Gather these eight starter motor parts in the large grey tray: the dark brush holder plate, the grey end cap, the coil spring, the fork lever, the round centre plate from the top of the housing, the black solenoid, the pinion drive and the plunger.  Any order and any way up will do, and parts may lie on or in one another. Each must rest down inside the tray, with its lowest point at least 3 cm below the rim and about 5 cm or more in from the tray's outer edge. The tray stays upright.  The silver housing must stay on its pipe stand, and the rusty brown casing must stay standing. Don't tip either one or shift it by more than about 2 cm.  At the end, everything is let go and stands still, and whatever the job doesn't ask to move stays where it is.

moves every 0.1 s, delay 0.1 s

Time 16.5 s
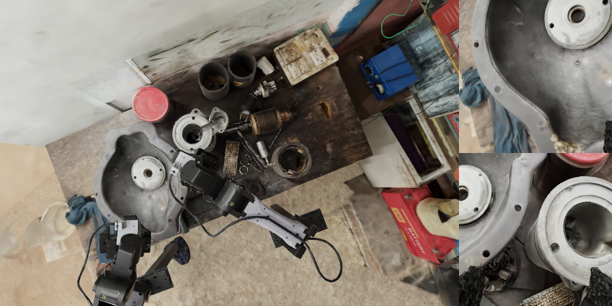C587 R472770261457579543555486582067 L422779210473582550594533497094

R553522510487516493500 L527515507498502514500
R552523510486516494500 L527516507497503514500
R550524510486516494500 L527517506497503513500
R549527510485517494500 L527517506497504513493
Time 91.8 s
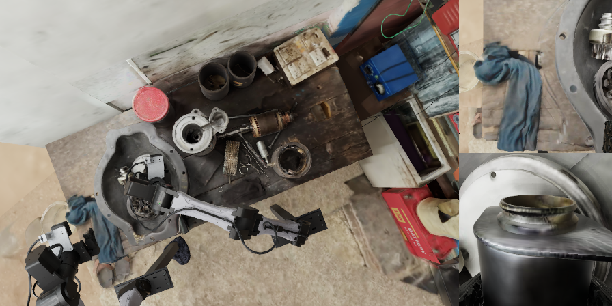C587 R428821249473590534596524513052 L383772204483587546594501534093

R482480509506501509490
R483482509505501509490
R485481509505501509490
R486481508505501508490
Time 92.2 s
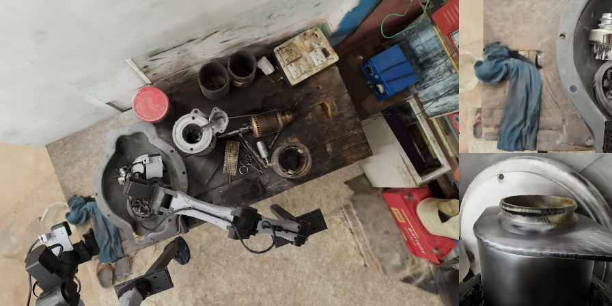C587 R427821249472590535596525513052 L383772204483587546594501534093

R486481507505501508517
R486481507505501508517
R487481508505501508515
R493486506504501505500
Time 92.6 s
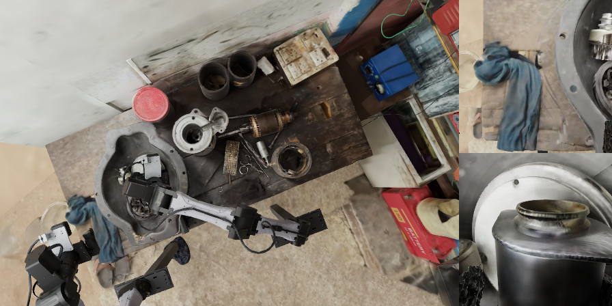C587 R425820250469588535595528514068 L383772204483587546594501534093

R494487505504501504500
R494487505504501504500
R495487505504501504500
R495487506504501504500
R495487505504501504500
R495487505504501504500
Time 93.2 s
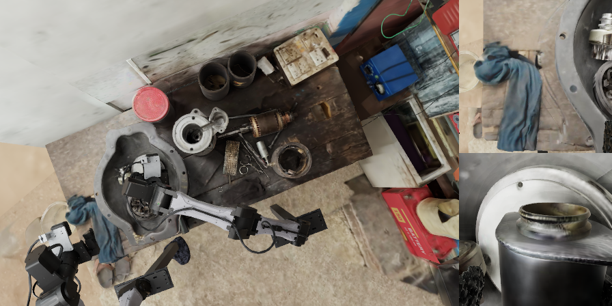C587 R424819250468588536595529514068 L383772204483587546594501534093

R496488505504501503500
R497488505503501503500
R497488504503501503500
R497489504503501503500
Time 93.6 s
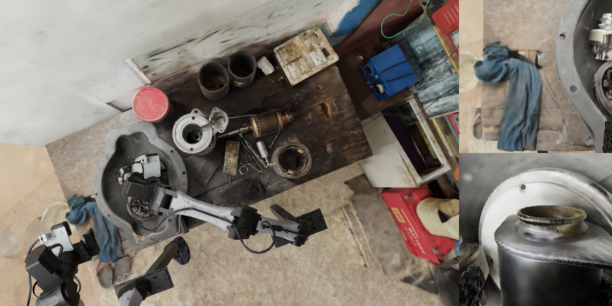C587 R424819250468587536595529514068 L383772204483587546594501534093

R497488504503501503500
R497489504503501503500
R497489504503501503500
R497489503503501503500
R497489503503500503500
R498489503503501502500
R498489503503501502500
R498489503503501502500
R499489504503501502500
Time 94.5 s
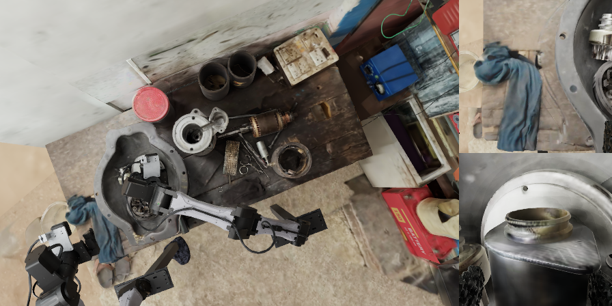C587 R424819250467587536595529514068 L383772204483587546594501534093

R499489504503501502500
R498489504503501502500
R498489503503501502500
R498489504503501502500
R498489504503501502500
R499489504503501502500
R498489504503501502500
R498489503503501502500
R504471498503501504500
R510453492504501506500
R525437490503504508500
R538420488502506511500
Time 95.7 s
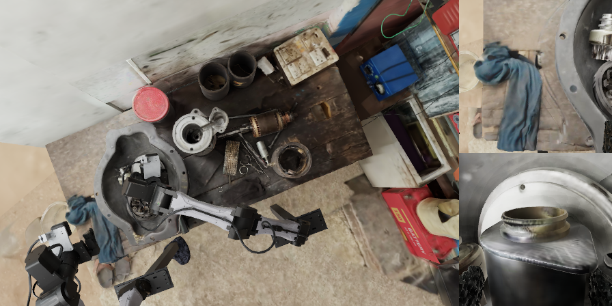C587 R426819249469588536595528514068 L383772204483587546594501534093

R530422492503506512500
R534421494502508514500
R541431494500509512500
R553438493498511509500
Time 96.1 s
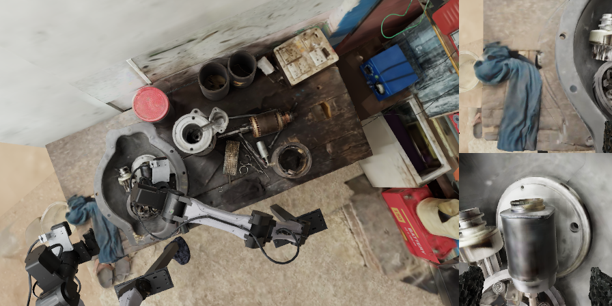C587 R435801246463585538593536509068 L383772204483587546594501534093

R556432492498512511500
R543443496499510510500
R549447499498511509500
R555452500496512509500
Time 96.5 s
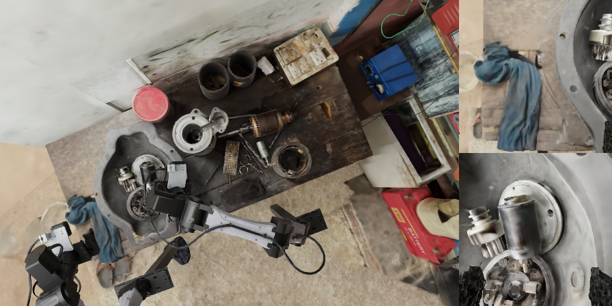C587 R448786244460583539590544500068 L383772204483587546594501534093

R561459501495513508500
R561457500494513510500
R556458499495511511500
R554469501494511511500
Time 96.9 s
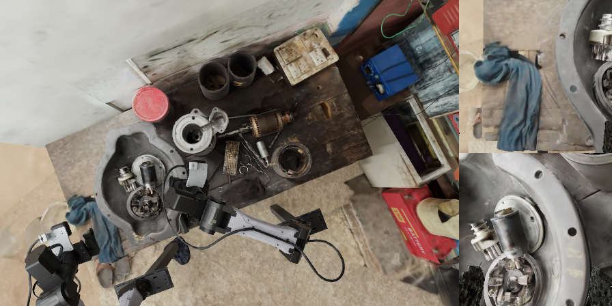C587 R462778246459582541587549489068 L383772204483587546594501534093

R554478503493512511500
R553483505492513512500
R550485508492513514500
R546487510492513516500
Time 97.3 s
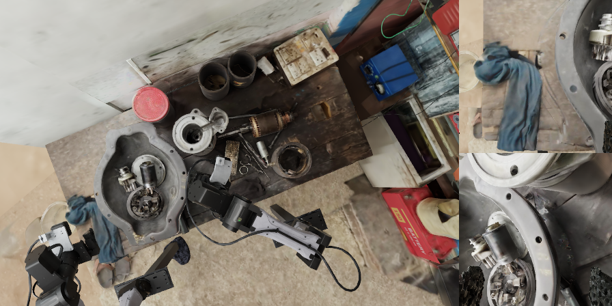C587 R480777250460583540580552471068 L383772204483587546594501534093

R542489513492514517492
R538488515492514518492
R534489516492514518493
R532490517492515518500
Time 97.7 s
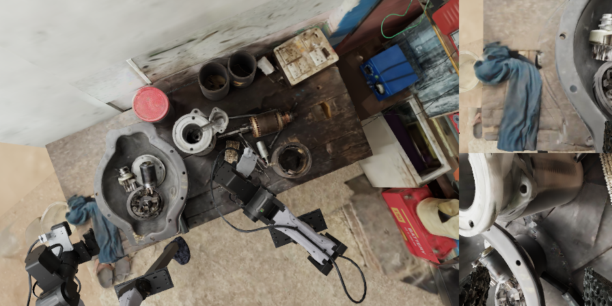C587 R494779258460583538568555452058 L383772204483587546594501534093

R529493518492514517494
R527496519492513515495
R525497520493512515500
R518502522494511513495
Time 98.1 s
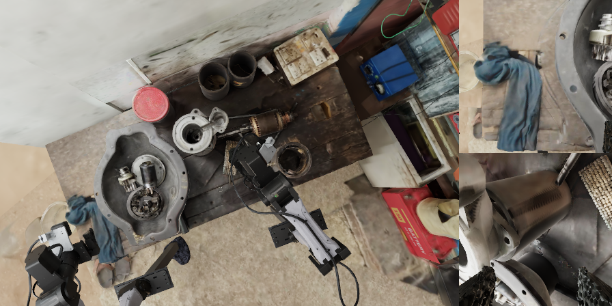C587 R505783267459584537553554435052 L383772204483587546594501534093

R512508524494510512495
R507513526493509510500
R503518530492508509495
R500520531493508508495
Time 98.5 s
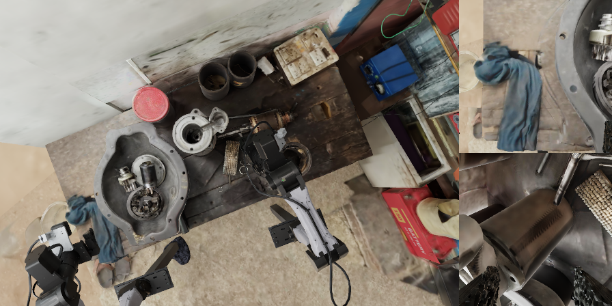C587 R510791277459585533543550425045 L383772204483587546594501534093

R498518531494507507500
R495516532495507507500
R494515534495508507500
R493510536497508507500
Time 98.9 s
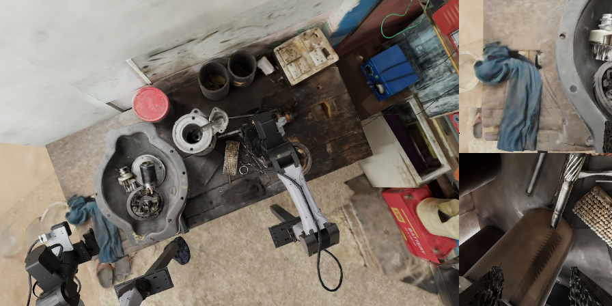C587 R510804286462589526537540416044 L383772204483587546594501534093

R491506538499508507500
R490505538499508507500
R490507538498508506500
R489510537497508506500
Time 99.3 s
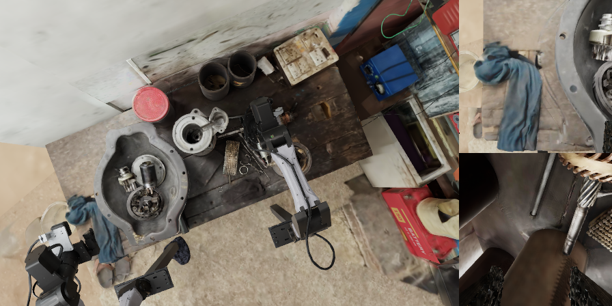C587 R508813297462590523530535412044 L383772204483587546594501534093

R489512536497508505500
R488512535497508505500
R486513532498507505500
R486511528499507505500
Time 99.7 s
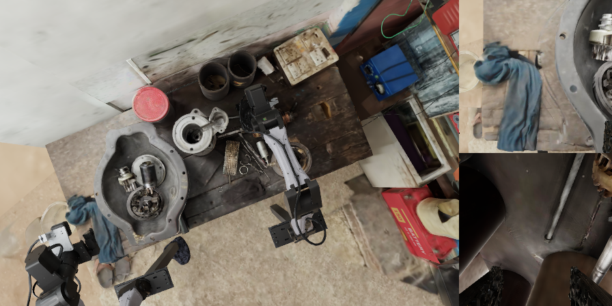C587 R505822306464591520526531408044 L383772204483587546594501534093

R487509523499506504500
R487504520500505504500
R489497516501504504500
R489495511502503504500
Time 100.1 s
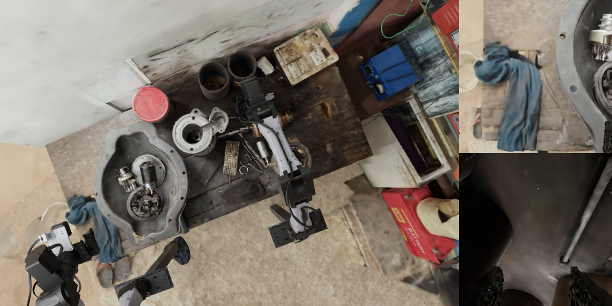C587 R503829311464591519521528406044 L383772204483587546594501534093

R489494509502502504500
R488495508502502504500
R488496508502501503500
R487495506502501503500
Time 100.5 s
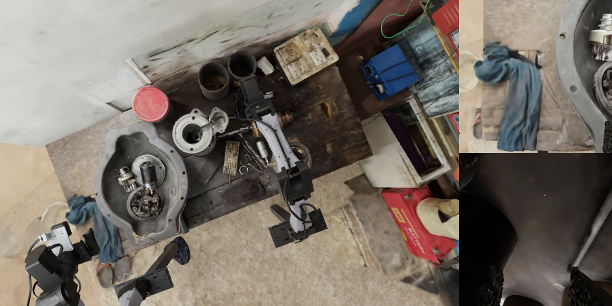C587 R502832313464591519519527406044 L383772204483587546594501534093

R486494506502501503500
R487493507503501503500
R488493507503501503500
R490491506503501503500
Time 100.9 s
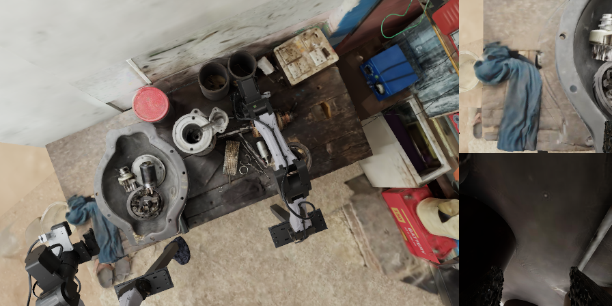C587 R500834314463591519519527406044 L383772204483587546594501534093

R492490505502501503500
R492489504502501502500
R493489504502501502500
R493488504502501502500
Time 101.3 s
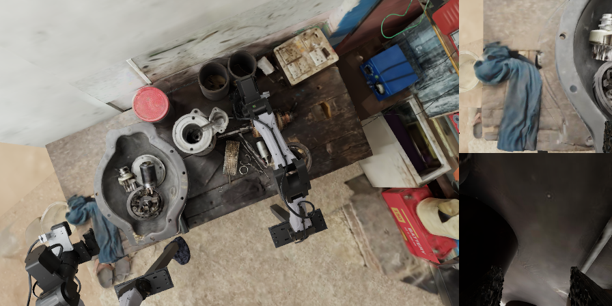C587 R500834314463591519519528406044 L383772204483587546594501534093

R493488504502501502500
R493488503502501502500
R493489503
R493489503
R494489503
R494489503
R494489503502500502500
R494489503
R494489503502500502500
R494489503
R494489503
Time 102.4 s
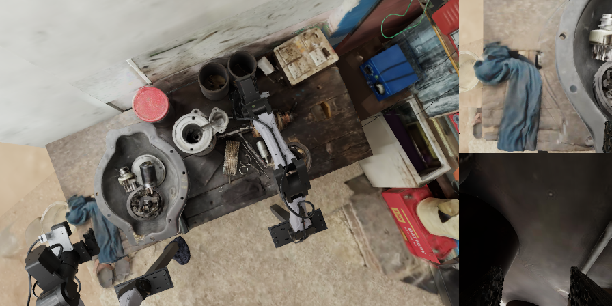C587 R499834315463591520519528406044 L383772204483587546594501534093

R495490502
R496492501
R498495500
R499495500
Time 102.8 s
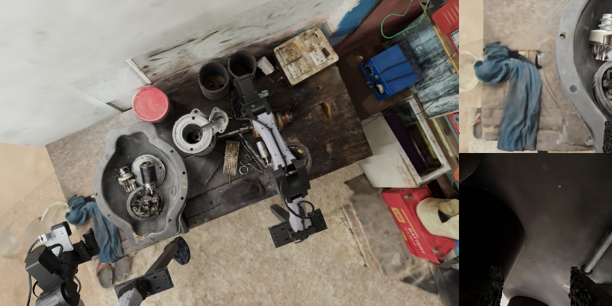C587 R498833315462590521519529406044 L383772204483587546594501534093

R499496500
R499496500
R499496500
R499496500
R499496500
R500496499
R500497499
R500497499
R497507498
R495516497499501500500
R493525495
R493536493
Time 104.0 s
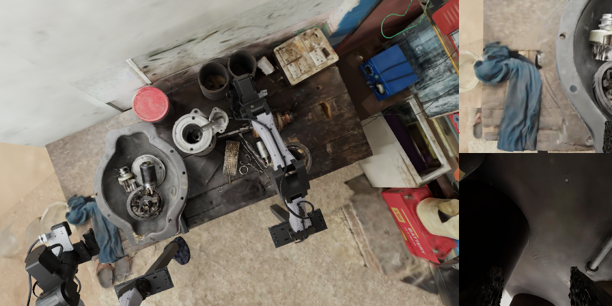C587 R496833315461589523518531407044 L383772204483587546594501534093

R495542492496501499500
R496540493497501499500
R498531496
R499524496
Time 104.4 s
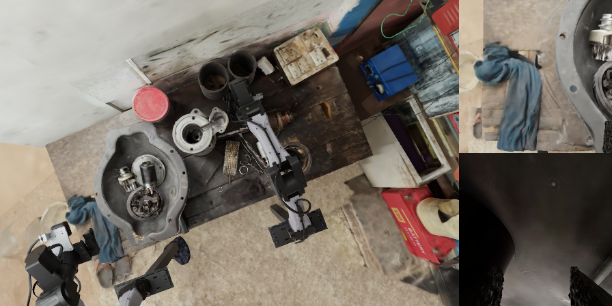C587 R493842314461590521518529406044 L383772204483587546594501534093

R500517496499498498500
R501515494498496497500
R503514488496494495500
R504512485495491493500
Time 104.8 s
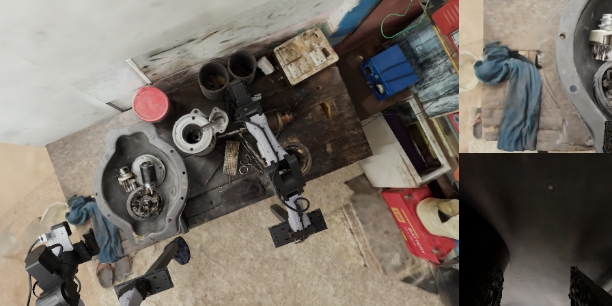C587 R492844314461590520520529406044 L383772204483587546594501534093

R504508482494489492500
R505507481493487491500
R507509479493487491500
R509511478492488490500
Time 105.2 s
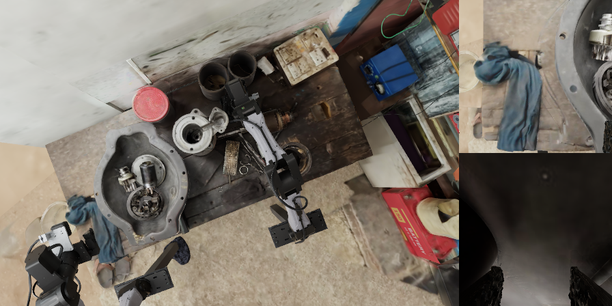C587 R491843312463592515529526408044 L383772204483587546594501534093

R510512479492490491500
R509511482494492492500
R509510485495495494500
R508508488496496495500
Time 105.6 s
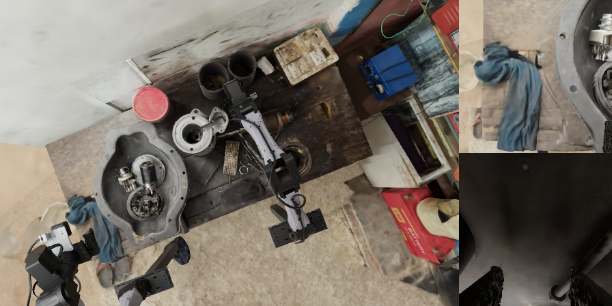C587 R491844309466594509536522409044 L383772204483587546594501534093

R512487493495496494500
R516466497495495493500
R515469498496496494500
R515485491495497494500
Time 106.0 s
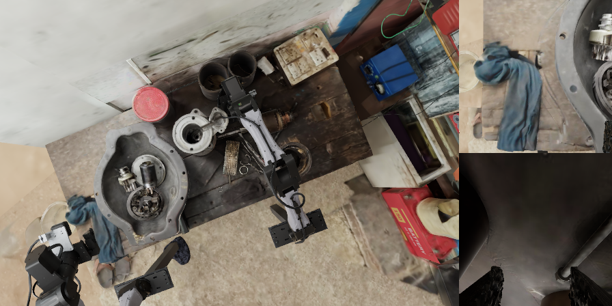C587 R490833312466594510540524411044 L383772204483587546594501534093

R519507484492498493500
R518511485492499494500
R515509490494499495500
R514509493495499496500
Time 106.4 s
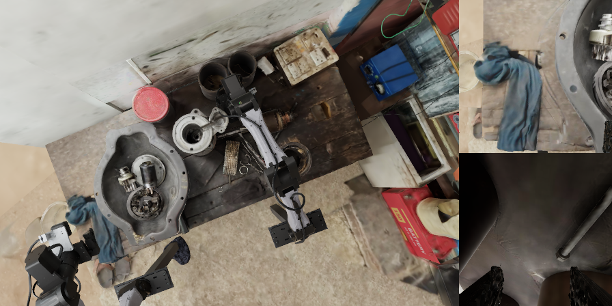C587 R491834309468595507541520411044 L383772204483587546594501534093

R513509494496499496500
R513508495497499496500
R513508495497500496500
R513508495497500496500
R513508495497500496500
R513508495496500496500
R512508495496500496500
R512508495497500497500
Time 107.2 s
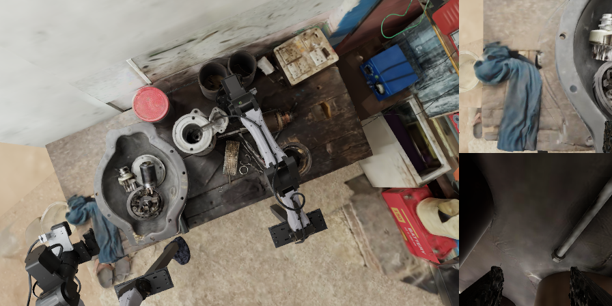C587 R492834309469595505541518411044 L383772204483587546594501534093

R511507496497500497500
R510508497497500497500
R510507497497500497500
R510507497497500497500
R510507497497500497500
R510507497497500497500
R510507497497500498500
R509506497498500498500
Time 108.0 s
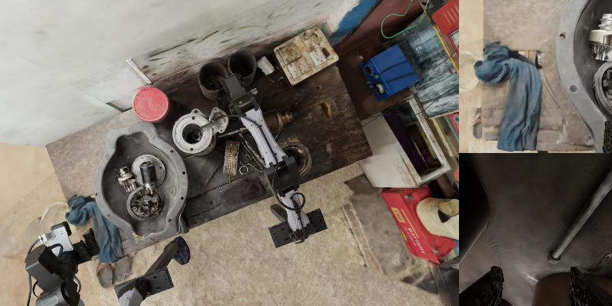C587 R493835308470595504541517410044 L383772204483587546594501534093

R506505498
R503505497
R503504496
R503504496
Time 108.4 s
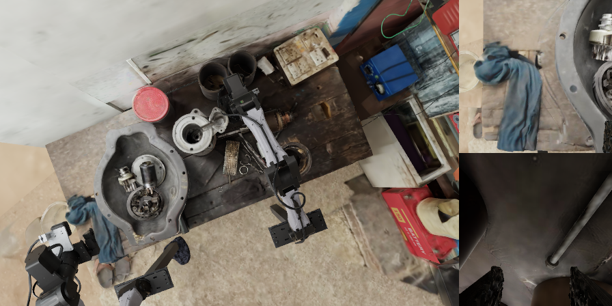C587 R494835309471595505541517410044 L383772204483587546594501534093

R500506502501504502500
R498507509503509506500
R495509515506514509500
R492502522510518512500
R489496526512516513500
